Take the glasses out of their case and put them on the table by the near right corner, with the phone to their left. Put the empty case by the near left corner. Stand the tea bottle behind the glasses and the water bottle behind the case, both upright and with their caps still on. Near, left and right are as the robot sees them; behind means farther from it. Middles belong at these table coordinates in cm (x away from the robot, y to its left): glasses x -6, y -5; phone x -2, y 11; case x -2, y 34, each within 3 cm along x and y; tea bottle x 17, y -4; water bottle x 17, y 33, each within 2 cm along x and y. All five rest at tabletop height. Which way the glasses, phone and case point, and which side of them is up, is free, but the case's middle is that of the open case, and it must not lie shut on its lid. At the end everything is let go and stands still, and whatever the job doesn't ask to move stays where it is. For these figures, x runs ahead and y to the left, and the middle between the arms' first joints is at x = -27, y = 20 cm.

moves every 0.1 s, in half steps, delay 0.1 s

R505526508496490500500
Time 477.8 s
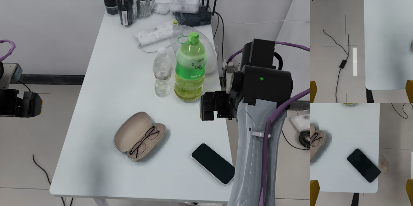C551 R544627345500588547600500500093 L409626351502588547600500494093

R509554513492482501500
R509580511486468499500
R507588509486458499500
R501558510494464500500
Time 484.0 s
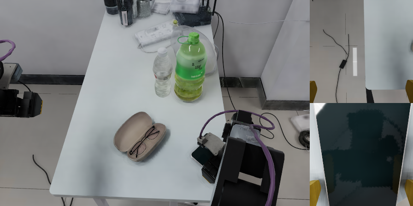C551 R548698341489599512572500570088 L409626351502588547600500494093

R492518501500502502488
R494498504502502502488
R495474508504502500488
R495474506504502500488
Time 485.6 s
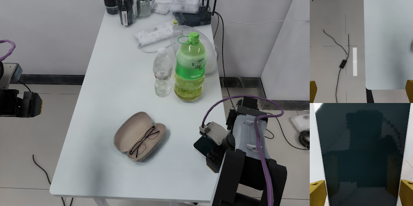C551 R548683341489599513572499570074 L409626351502588547600500494093

R494492502
R494498500500502502500
R494504500
R494508500
R494506502
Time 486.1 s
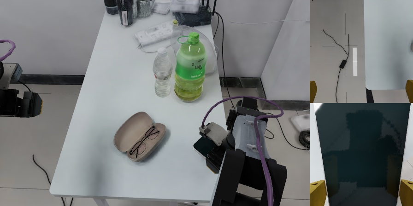C551 R548684341488599512572500570074 L409626351502588547600500494093

R497502506
R497494512
R497494512
R497494512
R497494512
R497494512
R497494512
R497494512
R497494512
R497494510
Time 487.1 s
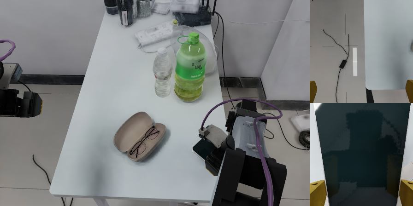C551 R547685340488599510572502570074 L409626351502588547600500494093

R499494508
R499494506
R499494506
R498494504
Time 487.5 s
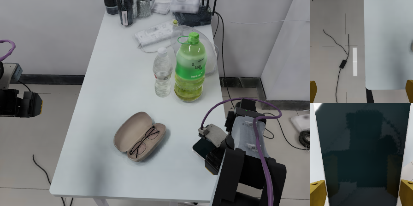C551 R547685340488599511572501569074 L409626351502588547600500494093

R498494504
R498494504
R498494504
R498494504
R498494504
R498494504
R500494504
R500496504
R487484491500490502500
R476474478498480502500
R464474477500466504500
R456474476500454504500
R455472486502446504500
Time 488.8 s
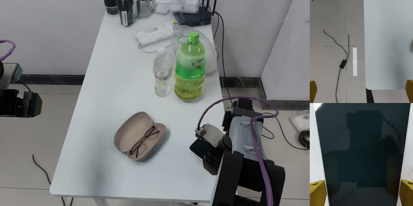C551 R544683340487599511564499577074 L409626351502588547600500494093

R455466496504444504500
R455468494504442504500
R453470492504442504500
R449486484499442506500
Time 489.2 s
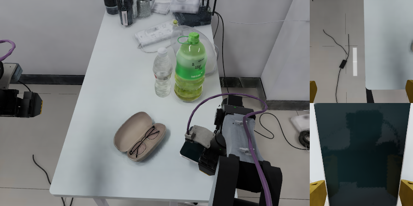C551 R537682341484598510542498591074 L409626351502588547600500494093

R446496478491442507500
R442496479491442507500
R442494479490444505500
R438494479490444505500
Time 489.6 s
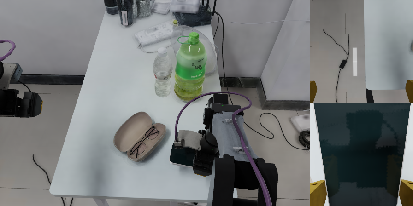C551 R529681340482598505518498598074 L409626351502588547600500494093

R436494477490444503500
R432496480492444501500
R428498480492446499500
R431516486496448498500
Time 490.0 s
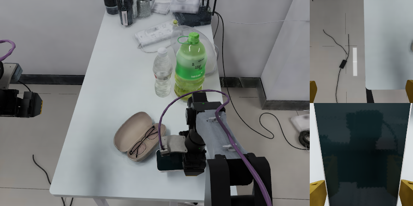C551 R516681339481598500486497599074 L409626351502588547600500494093

R435532491498452496500
R458534498500464496500
R476546500500474496500
R492554497500482496500
